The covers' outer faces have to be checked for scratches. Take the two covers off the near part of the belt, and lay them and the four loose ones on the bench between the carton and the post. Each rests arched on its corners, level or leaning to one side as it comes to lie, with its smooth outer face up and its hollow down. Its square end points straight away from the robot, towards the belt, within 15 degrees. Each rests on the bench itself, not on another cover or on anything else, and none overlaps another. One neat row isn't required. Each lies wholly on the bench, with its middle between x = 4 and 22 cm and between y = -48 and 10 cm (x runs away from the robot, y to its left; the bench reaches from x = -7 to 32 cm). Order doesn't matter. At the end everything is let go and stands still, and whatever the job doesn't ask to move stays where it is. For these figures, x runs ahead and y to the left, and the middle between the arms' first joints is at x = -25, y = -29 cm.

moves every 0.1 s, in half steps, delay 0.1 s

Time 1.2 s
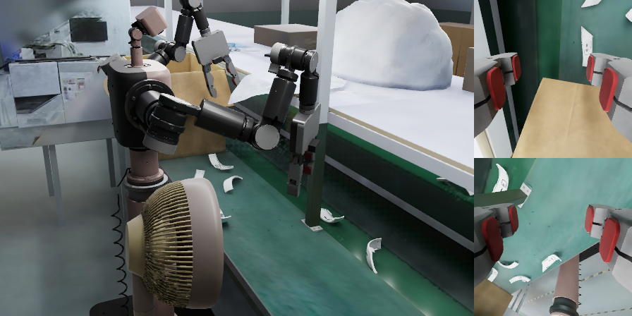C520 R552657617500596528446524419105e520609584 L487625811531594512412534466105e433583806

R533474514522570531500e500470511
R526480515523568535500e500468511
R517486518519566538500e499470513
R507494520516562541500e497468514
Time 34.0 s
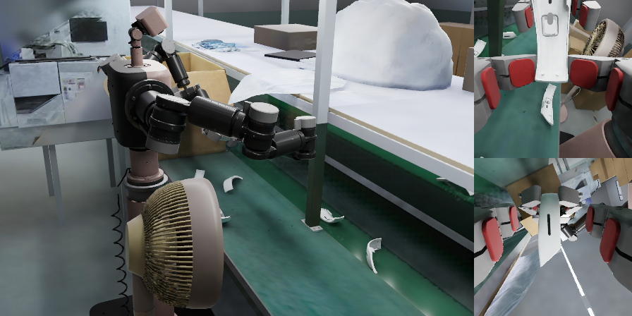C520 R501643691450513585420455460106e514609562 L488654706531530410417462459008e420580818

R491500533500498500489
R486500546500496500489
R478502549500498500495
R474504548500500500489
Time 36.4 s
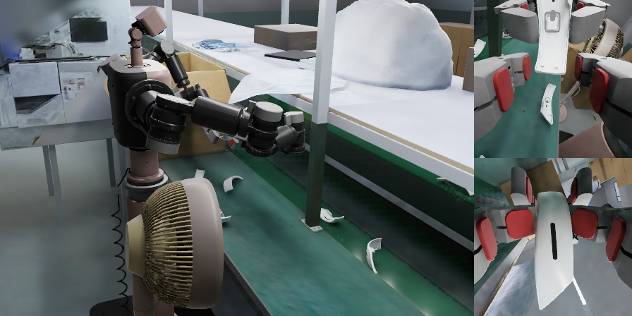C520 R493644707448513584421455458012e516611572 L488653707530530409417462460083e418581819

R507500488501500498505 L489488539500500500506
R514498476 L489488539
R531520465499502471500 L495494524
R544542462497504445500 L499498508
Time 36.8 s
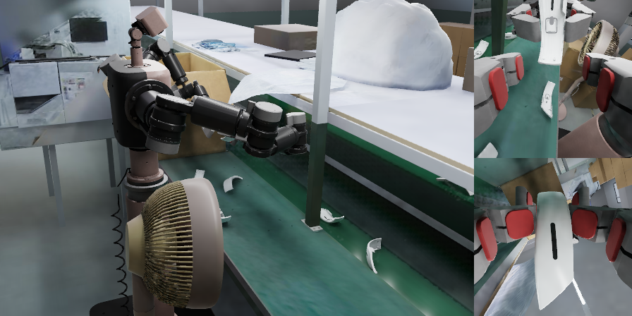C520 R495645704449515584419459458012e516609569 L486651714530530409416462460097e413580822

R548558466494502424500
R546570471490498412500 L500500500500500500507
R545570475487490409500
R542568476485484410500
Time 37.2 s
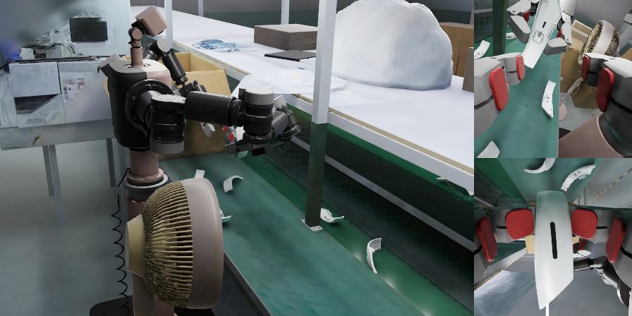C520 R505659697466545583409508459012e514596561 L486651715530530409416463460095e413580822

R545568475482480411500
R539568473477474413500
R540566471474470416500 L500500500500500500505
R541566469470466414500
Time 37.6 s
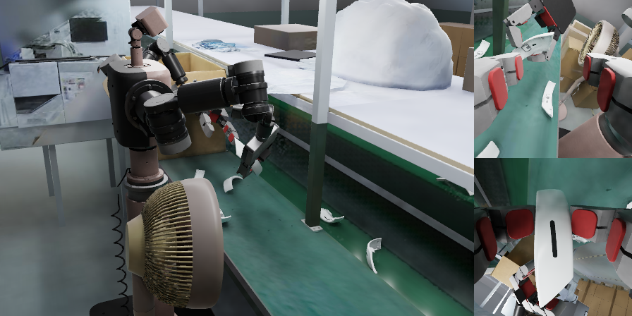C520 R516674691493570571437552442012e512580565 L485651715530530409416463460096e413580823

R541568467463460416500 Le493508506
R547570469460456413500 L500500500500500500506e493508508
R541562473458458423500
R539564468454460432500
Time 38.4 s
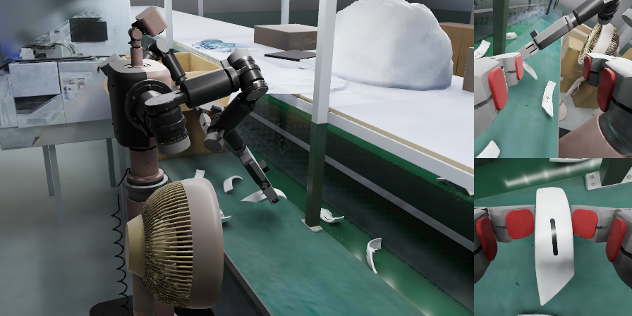C520 R534699679546582535529523407012e512578604 L486651715531530410417463459100e412580823

R501520498495498496500
R498506499
hold
hold
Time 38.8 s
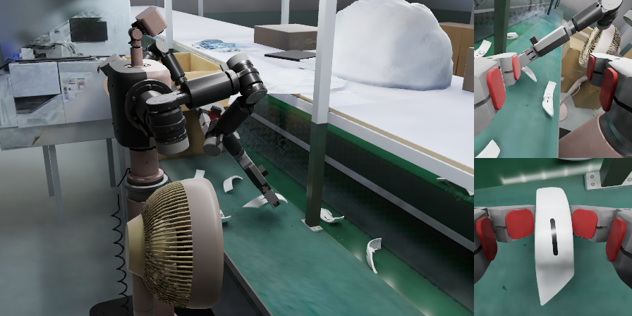C520 R535703678548581533532518407012e512581609 L486651715531530410417463459106e412581824

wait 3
R494508500497502501500
R489516500496502500500
R477534499490504503500
R469548496488508504500
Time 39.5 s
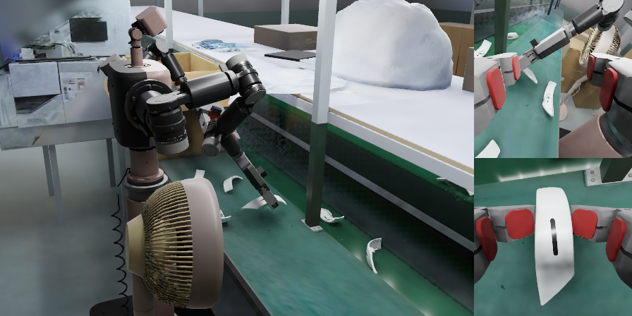C520 R533706678549582530531516406012e511583611 L486651715531530410417463459106e411581824

R472538500490506503500
R478526500492504503500
R491512501496502500540
R497502501500500500540
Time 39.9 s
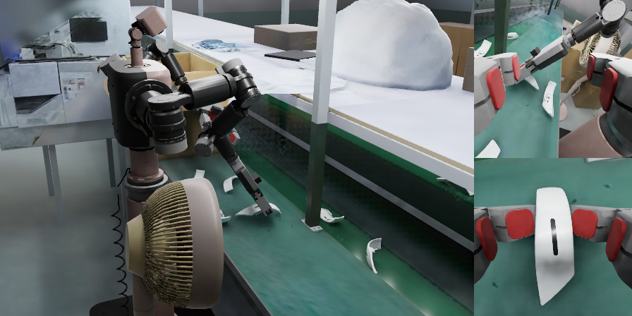C520 R529712677548585522526510404017e508587619 L486651715531530410417463459106e411581824

R500500500500500500540
R500500500500500500526
R500500500500500500514
hold
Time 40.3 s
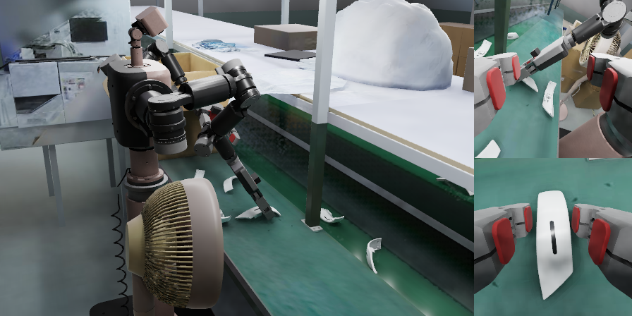C520 R528713677548585522526510404072e508587620 L486651715531530410417463459106e411581824

R498486499e505496489
R497474497e505486487
R497448492
R496422488
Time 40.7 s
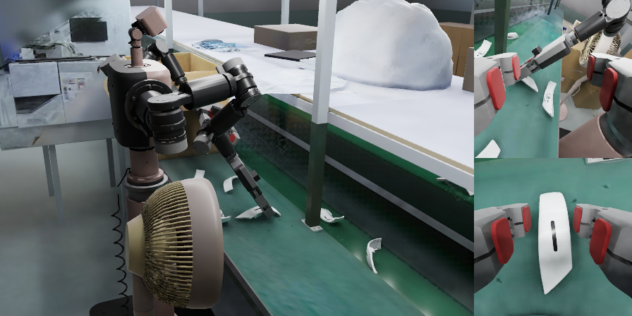C520 R527709677548585522526510404073e508585618 L486651715531530410417463459106e411581824

R471432480505522519534
R446454474509544541533
R433474473511560548512
R430490471509570547500
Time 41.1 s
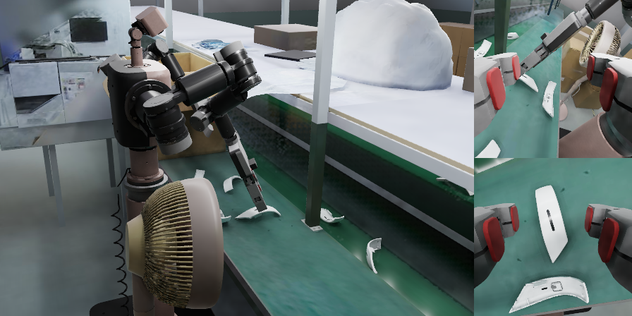C520 R519697671535592516502516401106e508574610 L486651715531530410417463459106e411581824

R423498471507574542500
R424500469505576536500
R425502467502576531500
R425504467500578526500
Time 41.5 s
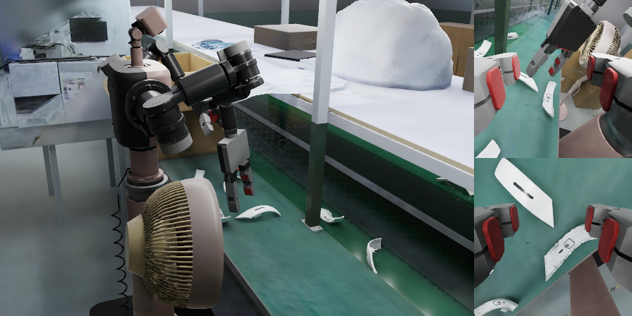C520 R503697665512599507444513418106e509573605 L486651715531530410417463459106e411581824

R436504472499568519500
R446504474498558514500
R464504483499538508500
R480502490500522504500
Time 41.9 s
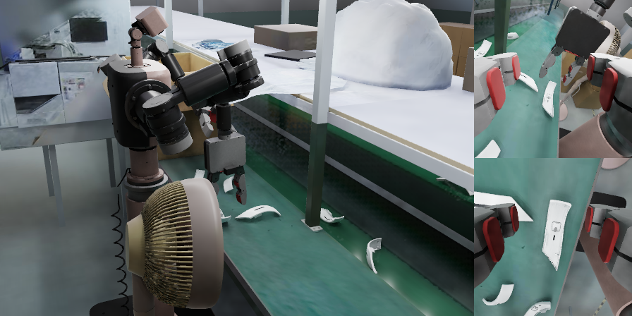C520 R490698659501600503411503454106e509573604 L486651715531530410417463459106e411581824

R491500496499510502500
hold
hold
hold
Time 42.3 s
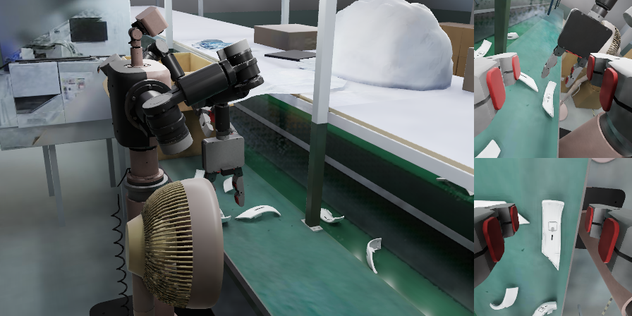C520 R489698658501600503408502461106e509573604 L486651715531530410417463459106e411580824

hold
R500508500500500500495 L492496499503504497500
R499516502500502500495 L486490498509508493500
R501532503500502500489 L468478498522516483500
R500548504502502501489 L454466496530524473500
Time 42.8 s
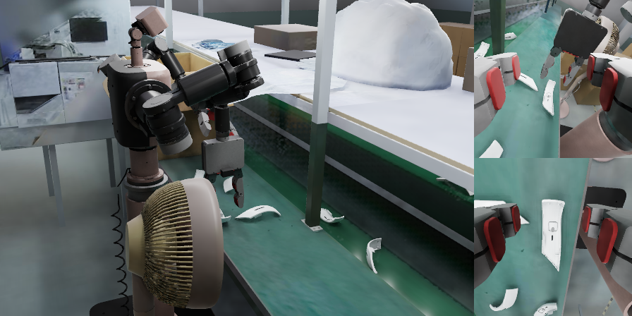C520 R489700658501600504408502461086e510574605 L483649714528534410413469461106e410577823

R498552504500500500491 L442450494537536463500
R497552501500500500489 L434444493540546456500
R498538499500500500519 L435444495538552449500
R499522497499500502493 L439442495533556444500
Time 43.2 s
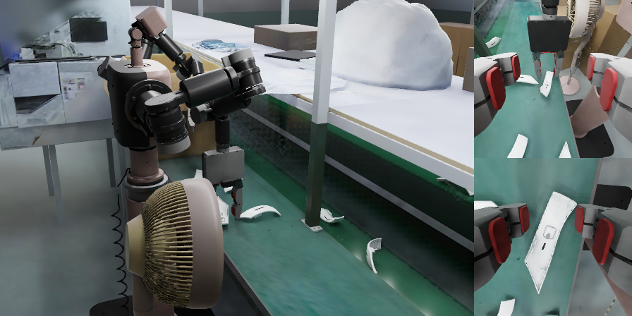C520 R489711659501600504408502462072e511580608 L470639713515551415401503485106e404561817

R499510502500500500489 L452444496525558439500e473470481
R500504500500500500495 L462446498519558437500e478486491
R500502500500500500489 L473450498514556434500
R500504500500500500489 L480450496509556430500
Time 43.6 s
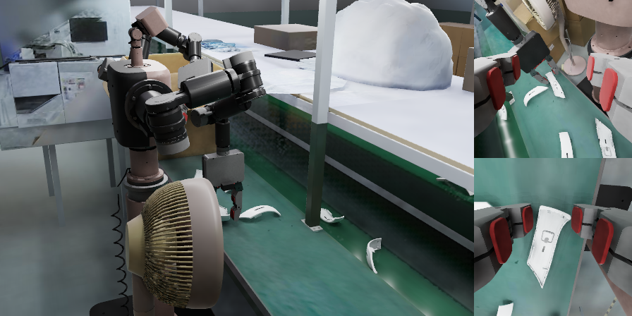C520 R489713659500600504408502462050e511582608 L460628712505561421417546530106e398554813

R500508500500500500489 L490452498505552429500
R500510500500500500489 L496456500503550430500
R500508500500500500491 L502458501501546427500
R500504500500500500492 L506458500500544425500
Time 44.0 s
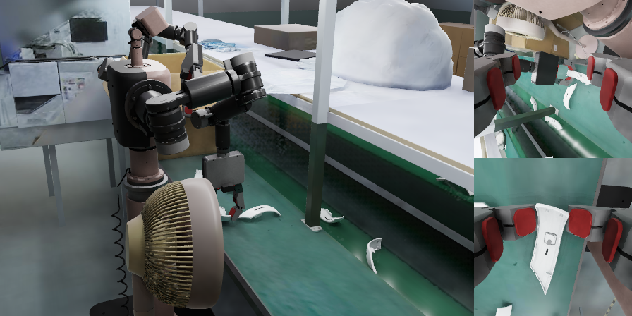C520 R489714659500600504408502461018e512583608 L458618712508561421469577557106e394557816

R500502500500502500493 L509460499500542425500
R500500500500502500496 L513462501500540425500
L515464500501538423500
R500502500 L516466498504536422500
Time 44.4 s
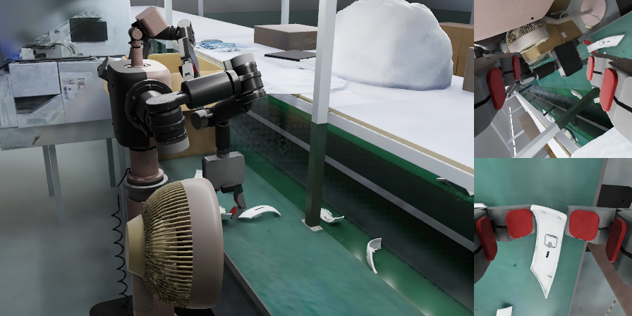C520 R489715659500600504408502462008e512583608 L461610712516555418535575557106e390564822

L516474492504530431500
R500500500500500500505 L519482486502524441500
R502488501 L513498479502514468500
R502476501 L508508475501504492500
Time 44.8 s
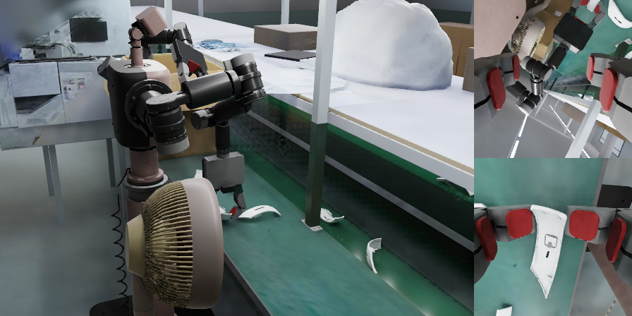C520 R488714659500600504408502462008e512582608 L465605710524548415575546547106e389571826

R501448507505500504500 L502508484
R500424511510502508500 L500504496
R495406522527506518500
R489398532539506527500
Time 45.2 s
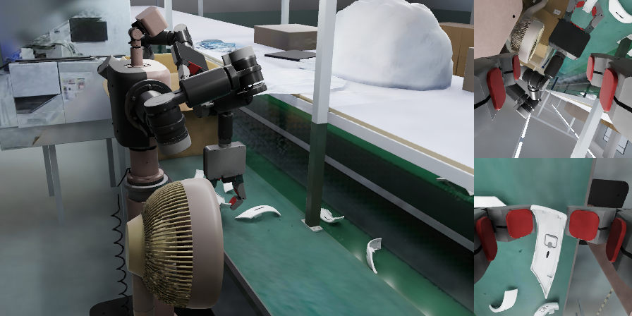C520 R487702661495599511407499462008e512577599 L466606708524548415576544547106e390571826

R488394536545508533500
R483392541547510538500
R482390540546512540500
R479388541547514543500
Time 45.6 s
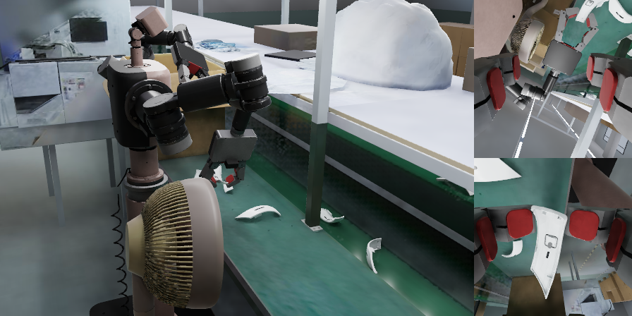C520 R483680668471586542408487464008e512580567 L466606708524548415576544547106e390571826

R476388542547514543500
R475388541546514542500
R468390541545512544500
R466390540544512546500
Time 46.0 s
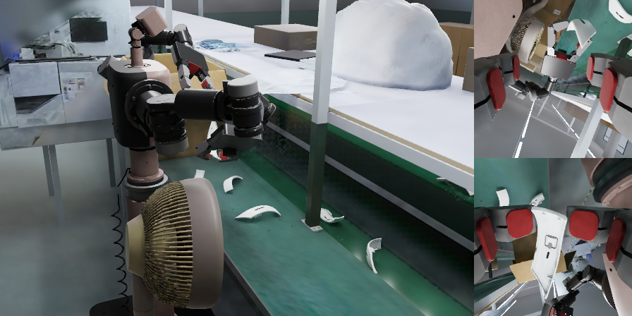C520 R476656677453554570412470463008e507591549 L466606708524548415576544547106e390571826

R465392540542512545500
R463394539540510544500
R467410534534508540500
R469426528528504533500
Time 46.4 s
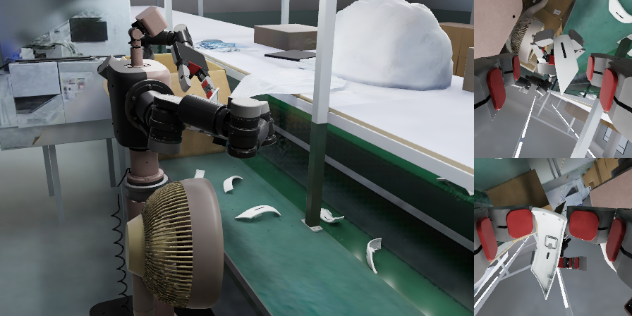C520 R468632686448512584421455458008e504603544 L466606708524548415577544547106e390571826

R477450519520502521500
R487472512512500513500
R495490507506500507500
hold
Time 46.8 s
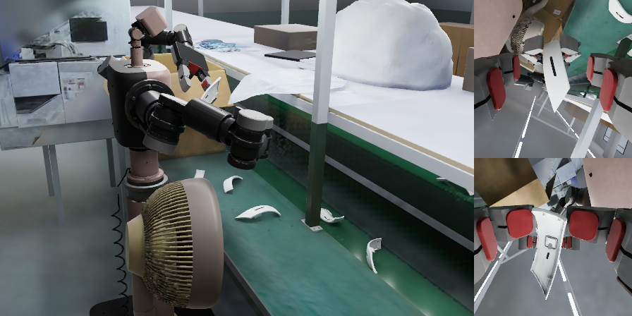C520 R464623690449494586427451453008e505609545 L466606708524548415577544547106e390571826

Re502490501
Re502488501
hold
hold
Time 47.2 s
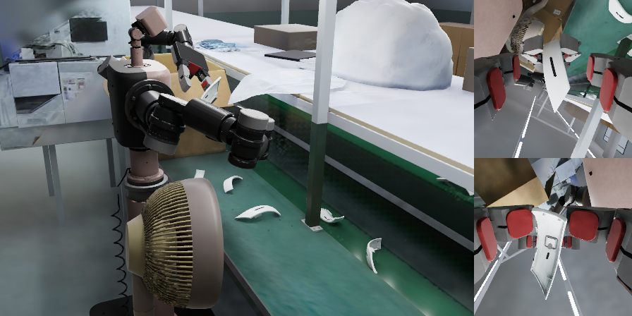C520 R464622690449493586427450453008e505609546 L466606708524548415577544547106e390571826

hold
hold
hold
hold
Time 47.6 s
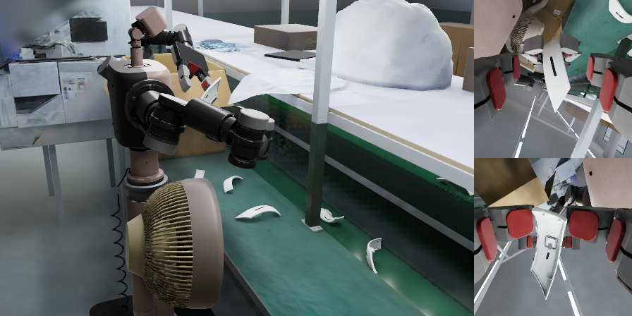C520 R464623690449493586427450453008e505609546 L466606708524548415577544547106e390571826

hold
L500500494500494504495
L500502489501490509495
L501506477503478519489
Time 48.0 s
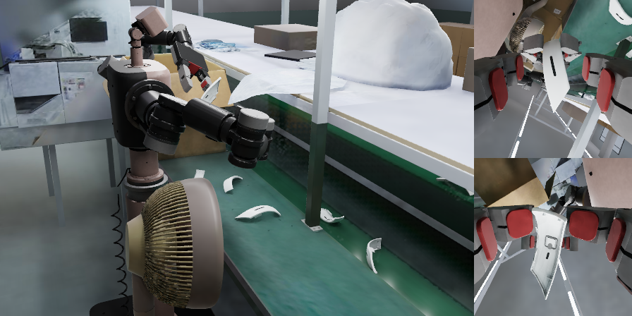C520 R464623690449493586427450453008e505609546 L466606707525548416575546548096e390571826

L503510467504466527489
L508522454503474520489
L515532446501482513489
L510528459501492509500
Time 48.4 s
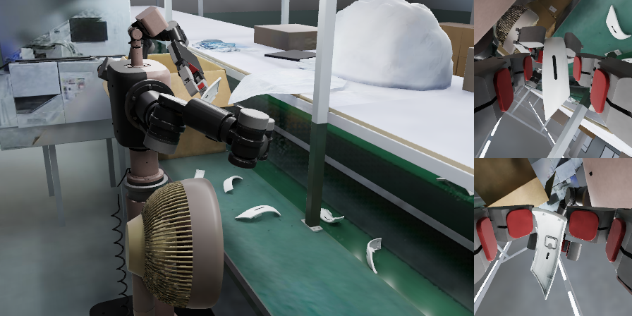C520 R464623690449493586427450453008e505609546 L468609699533553422555556562072e389562821

L506520474
L505510489502500501489
L499504497502500501489
L501500498500500500489e507510505
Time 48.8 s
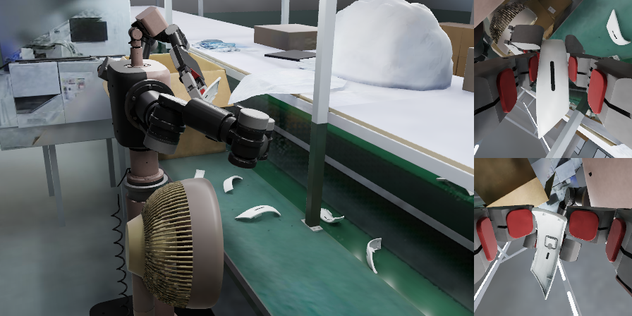C520 R464623690449493586427451452008e505609546 L469613694534555423552557564051e393559818

L501500498500500500489e510514508
L500504496500500500489
L502504494498500499489
L503504493500500500489
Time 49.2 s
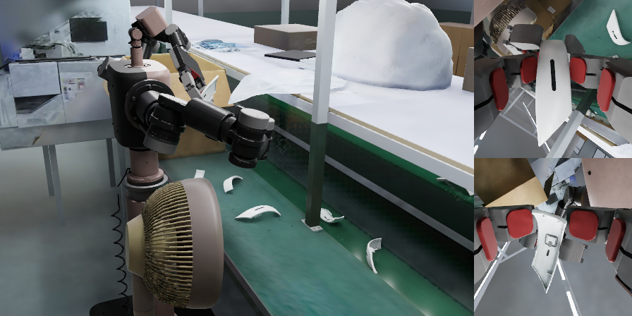C520 R463622690448493585427451452008e506609546 L469613694534555424552557564030e395560818

L503504493500500500492
L502504494500500500493
L500504494500500500494
L502502496501500498495
